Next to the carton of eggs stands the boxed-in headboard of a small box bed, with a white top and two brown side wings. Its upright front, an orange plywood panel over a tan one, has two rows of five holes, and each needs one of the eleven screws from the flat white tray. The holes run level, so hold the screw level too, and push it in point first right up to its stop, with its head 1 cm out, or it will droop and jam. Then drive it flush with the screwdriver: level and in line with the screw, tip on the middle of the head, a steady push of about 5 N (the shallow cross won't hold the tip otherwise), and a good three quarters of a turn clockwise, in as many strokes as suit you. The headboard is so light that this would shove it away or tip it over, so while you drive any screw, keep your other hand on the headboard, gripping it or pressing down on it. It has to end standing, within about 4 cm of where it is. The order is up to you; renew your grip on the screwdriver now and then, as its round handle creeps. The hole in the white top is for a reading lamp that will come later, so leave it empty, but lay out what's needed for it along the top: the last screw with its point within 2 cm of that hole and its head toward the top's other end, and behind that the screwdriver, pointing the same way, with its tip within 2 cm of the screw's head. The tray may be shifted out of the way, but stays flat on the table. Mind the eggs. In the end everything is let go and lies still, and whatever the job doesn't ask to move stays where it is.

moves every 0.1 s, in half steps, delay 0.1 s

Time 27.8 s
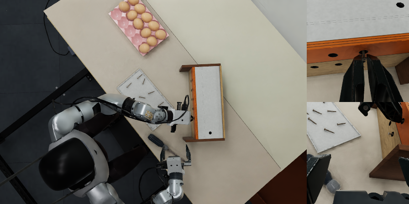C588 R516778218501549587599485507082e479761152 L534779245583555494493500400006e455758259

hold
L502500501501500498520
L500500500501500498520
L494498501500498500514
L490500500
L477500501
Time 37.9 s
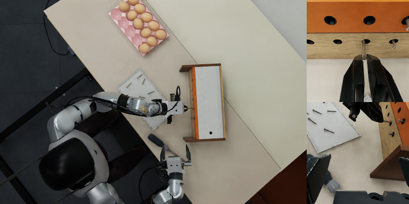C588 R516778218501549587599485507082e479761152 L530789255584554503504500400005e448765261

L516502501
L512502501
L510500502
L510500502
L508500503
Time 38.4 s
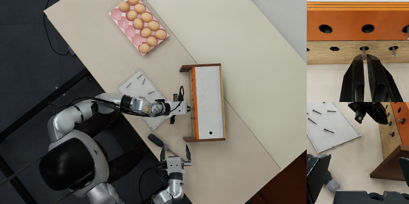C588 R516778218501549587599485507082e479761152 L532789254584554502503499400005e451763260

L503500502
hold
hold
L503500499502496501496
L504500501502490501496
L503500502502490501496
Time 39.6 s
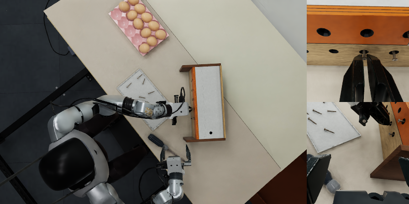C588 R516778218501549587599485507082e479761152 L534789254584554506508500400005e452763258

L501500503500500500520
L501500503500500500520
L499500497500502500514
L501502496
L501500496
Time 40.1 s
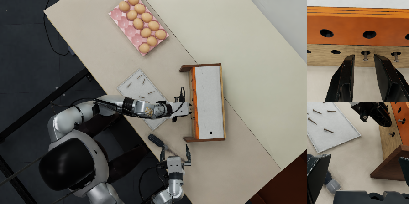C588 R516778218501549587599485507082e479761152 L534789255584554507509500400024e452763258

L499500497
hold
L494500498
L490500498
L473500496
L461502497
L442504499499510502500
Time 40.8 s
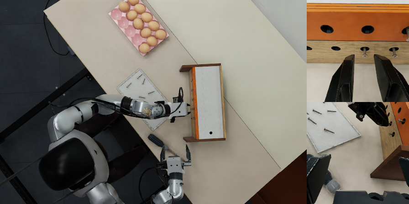C588 R516778218501549587599485507082e479761152 L531789255584554507508501400024e450764259

L430506503499518502500
L432508504501522503500
L431508491498526503500
L426510490498528503500
L419514495497528505500
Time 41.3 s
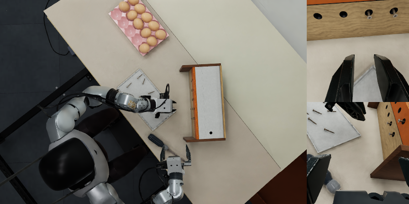C588 R516778218501549587599485507082e479761152 L516791257583556498496502400024e437769267

L448506491498518503500
L448506491498518503500
L437512496498522503500
L420516503498524503500
L452504496497518501500
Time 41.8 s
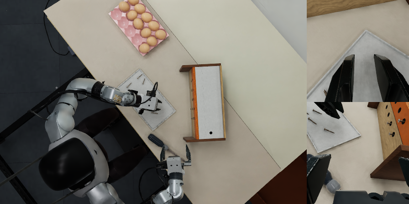C588 R516778218501549587599485507082e479761152 L501794257579559484479502402024e424768274

L452502496497518501500
L443508502499518502500
L434512508499518502500
L452504503498516499500
L463500504499514497500
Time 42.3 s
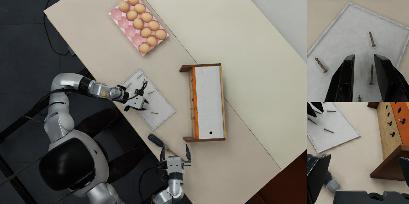C588 R516778218501549587599485507082e479761152 L488797257574561471465499407024e411764278

L467500506500510500500
L469502506500508500500
L475502507500506500500
L480502508500504500500
L482502509500504500500
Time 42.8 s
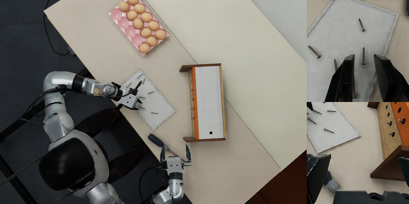C588 R516778218501549587599485507082e479761152 L481797257571561465456499410024e405760279

L483504507
L482504509500502500500
L482504509502502501500
L489502509
L494500508
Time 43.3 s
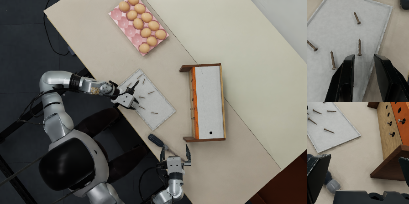C588 R516778218501549587599485507082e479761152 L478798257570561462453499412024e403759279

L497502508
L497502508
L497502508
L497502508
L497502508
L498502506
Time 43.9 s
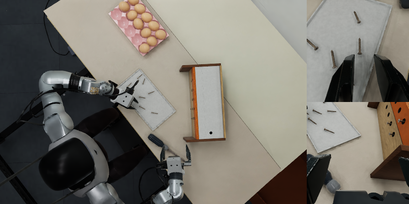C588 R516778218501549587599485507082e479761152 L477798258570561462453499412024e402758279

L498502503
hold
hold
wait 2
L509506497500500500492
L515510496500500500492
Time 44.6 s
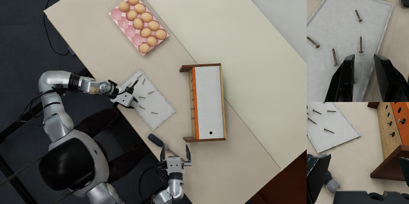C588 R516778218501549587599485507082e479761152 L477798258570561463454499411022e402758279

L516514494
L511518495
L511516495
L512516496
L511512495
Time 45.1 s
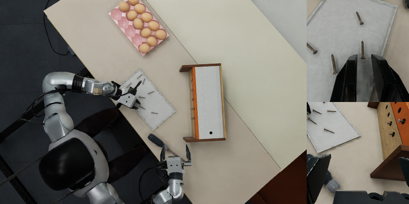C588 R516778218501549587599485507082e479761152 L480800257570561462454499411017e405761278

L505512496
L502512497
L502510497
L502504497
L501502496
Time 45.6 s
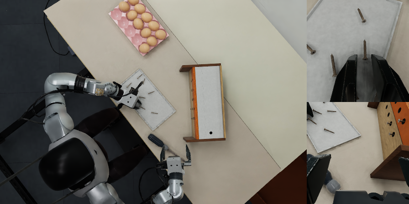C588 R516778218501549587599485507082e479761152 L481802257570562463454499411017e406762278

L501500496
L501500496
L501502496
L501502496
hold
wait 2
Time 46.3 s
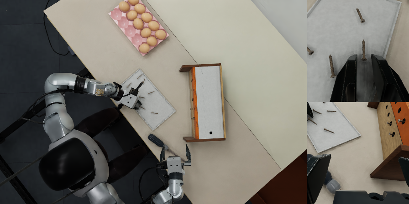C588 R516778218501549587599485507082e479761152 L481803257570561463454499411017e406763277

L502498501498502499484
L500498500498502499484
L500498500500502500495
hold
hold
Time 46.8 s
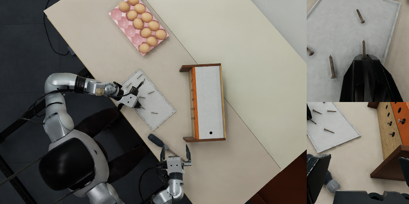C588 R516778218501549587599485507082e479761152 L481802257570561462453499412005e407763277

L516478499500494500496
L533456498499488497496
L556450497498478496496
L567458495498474496496
L570468497497472498496
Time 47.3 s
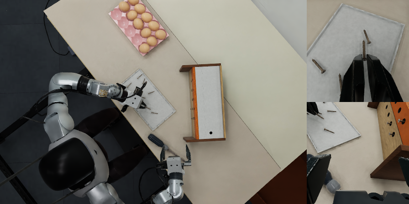C588 R516778218501549587599485507082e479761152 L489795256574559468460501409005e412764278

L543482501497480501496
L544484506499478502496
L557476505499474497496
L573468500498472496496
L544484506500478500496
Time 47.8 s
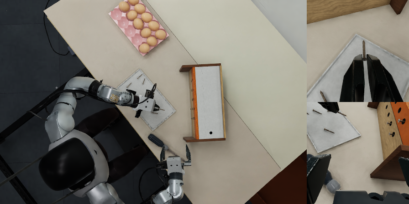C588 R516778218501549587599485507082e479761152 L503789254580556480476501403005e425768274

L544484506500480500496
L555478504499476497496
L564470498498476496496
L548480504498480499496
L538486505500484500496
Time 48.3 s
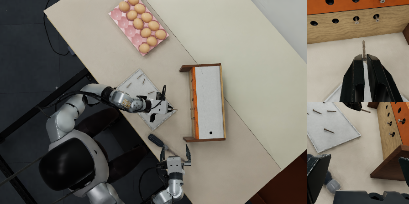C588 R516778218501549587599485507082e479761152 L515784254584554493492501400005e437768268

L533486498498488499496
L530486499501488498496
L526486498501490498496
L523486499501492498496
L520486499499494497496
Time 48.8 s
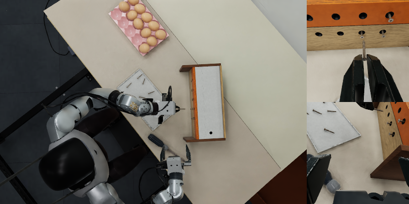C588 R516778218501549587599485507082e479761152 L521782254584554501501500400005e444767264

L518488498499494497496
L518486498501494496496
L519486496501494496496
L514488497
L509490497
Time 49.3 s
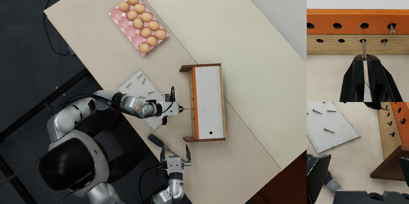C588 R516778218501549587599485507082e479761152 L524781254584554504506500400005e446766263

L507490497
L505490496
L505490496
L505490496
L503492495
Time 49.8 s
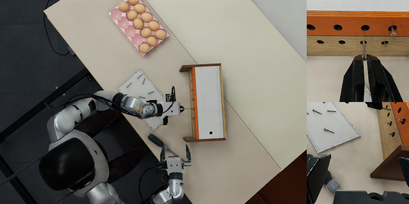C588 R516778218501549587599485507082e479761152 L525780254584553505506500400005e447765262

L502496497
hold
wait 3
L510500500501500503496
L519500501500500507496
L525502505500500507496
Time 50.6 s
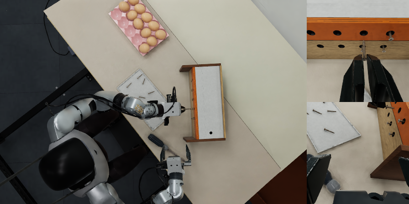C588 R516778218501549587599485507082e479761152 L526779254585553506506501400005e448764262

L522508508
L516508509
L514506505
L515502503
L517502504
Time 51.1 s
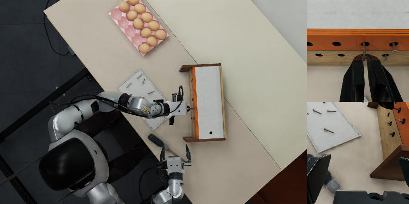C588 R516778218501549587599485507082e479761152 L531779255583555505506500400005e452760261

L514502505
L511502505
L509502504
L507502505
L501500506
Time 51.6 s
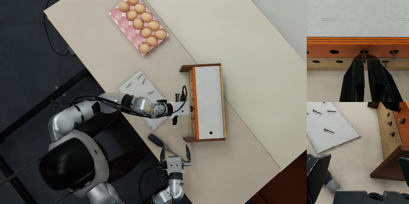C588 R516778218501549587599485507082e479761152 L534779254583555504506500400005e454759260

L499502504
hold
L501500503500498500520
L501500503500498500520
L499502502500498500514
hold
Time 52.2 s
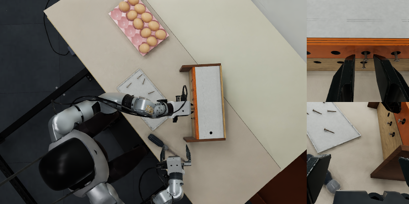C588 R516778218501549587599485507082e479761152 L534779255583555505506500400023e454758260

hold
hold
hold
L496500499
L490500500
L478498497
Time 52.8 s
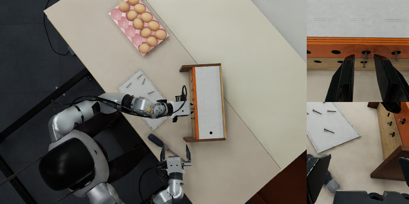C588 R516778218501549587599485507082e479761152 L534779255584555506507500400023e453759260

L467498499
L448508505499496502500
L434518510498492503500
L447514510499492502500
L449512511499492502500
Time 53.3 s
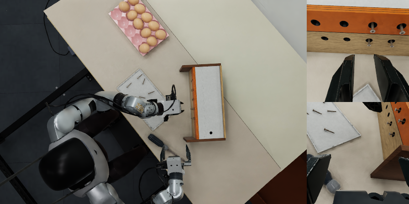C588 R516778218501549587599485507082e479761152 L524782257582556509511500401023e447766262

L441522518499490502500
L436528522499488504500
L436524522501488503500
L434524525501488503500
L431528525501488503500
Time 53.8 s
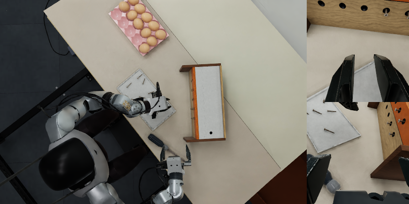C588 R516778218501549587599485507082e479761152 L510788261580558516520500402023e436774262

L434526522501488503500
L438524520499488502500
L446522518499488502500
L459516513499492502500
L467514509499494502500
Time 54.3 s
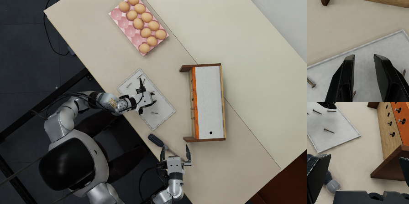C588 R516778218501549587599485507082e479761152 L496794267576560524530500405023e423778262

L472514509499494502500
L473514508
L478510507499496502500
L481510504
L483510503499498502500
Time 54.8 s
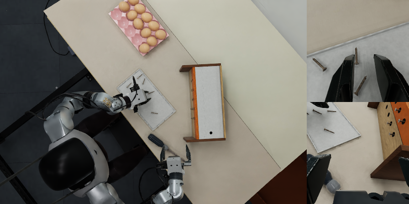C588 R516778218501549587599485507082e479761152 L491796269575561527535500406023e417779262

L481512504
L482512505501496503500
L485510504
L490508500
L494506498
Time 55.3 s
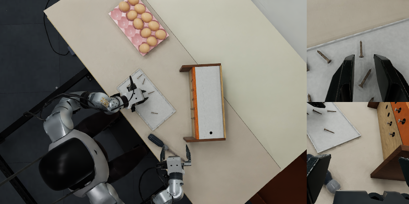C588 R516778218501549587599485507082e479761152 L488797270574561529536500407023e414779261

L494506498
L494508498
L494508498
L496506499
hold
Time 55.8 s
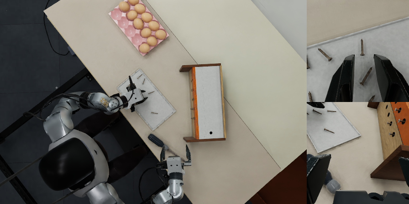C588 R516778218501549587599485507082e479761152 L487797270574561529537500407023e414779261

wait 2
L506510502500500500492
L511514505500500500492
L515516510
L516512509
L514510507
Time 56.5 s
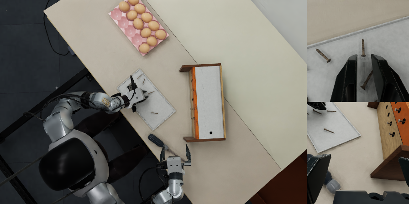C588 R516778218501549587599485507082e479761152 L489800271573562529537500407017e414779261

L513512506
L509506504
L506506502
L504506501
L504504501
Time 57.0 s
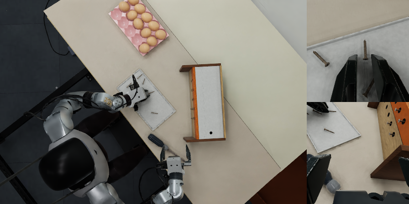C588 R516778218501549587599485507082e479761152 L490802271573562529537501407017e415779262

hold
hold
hold
hold
L502500501500498500484
L502500501500500500484
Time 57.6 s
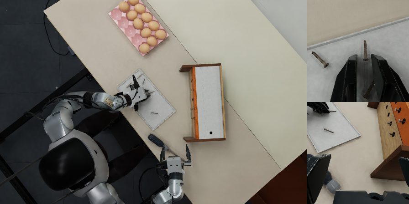C588 R516778218501549587599485507082e479761152 L490803272573562530537501407011e415779262

hold
hold
hold
L517478497501504498496
L535458492499508497496
L556460483501516496496
